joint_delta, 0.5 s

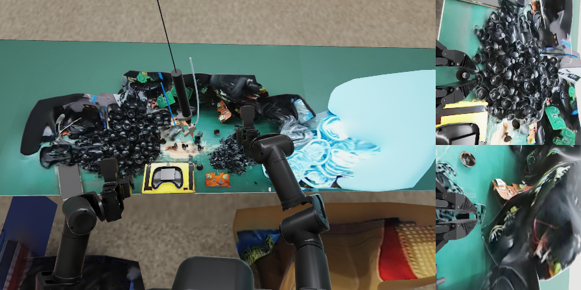R joints -63 -9 39 -51 -57 54 -24, 722 -109 1, 66 10 -74, 13 -99 -1, 11. L joints -9 39 7 -120 93 68 63, 493 335 38, 68 10 -72, 14 -99 0, 19. Camera 36 -5 1150, 47 0 -88, 1 -100 1

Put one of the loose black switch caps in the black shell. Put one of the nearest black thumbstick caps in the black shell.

R492492529506473494496496 L499518499493531490520496
